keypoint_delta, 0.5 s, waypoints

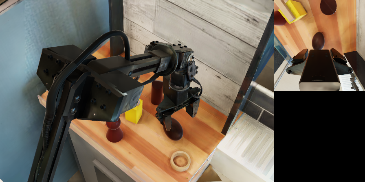R 84 601 367, 5 99 -14, 85 3 53, 55. Camera 672, 0 81 58, 100 0 0

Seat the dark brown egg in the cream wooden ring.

R482516523508494473525490461
